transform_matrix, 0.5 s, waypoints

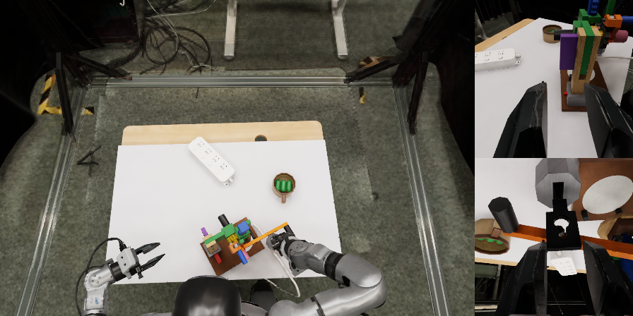R 227 -162 156, 40 28 -87, -47 88 6, 28. L 193 184 218, 47 -85 -25, -88 -48 0, 28. Camera 65 -42 1196, 38 0 -92, -3 -100 -1
right matrix: -0.785 -0.472 0.401 0.227 -0.388 0.879 0.276 -0.162 -0.483 0.061 -0.873 0.156; gripper: 0.028
left matrix: 0.120 -0.877 0.466 0.193 -0.215 -0.481 -0.850 0.184 0.969 0.002 -0.246 0.218; gripper: 0.028

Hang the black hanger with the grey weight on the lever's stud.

right matrix: -0.784 -0.472 0.404 0.232 -0.387 0.880 0.275 -0.162 -0.486 0.059 -0.872 0.156; gripper: 0.000
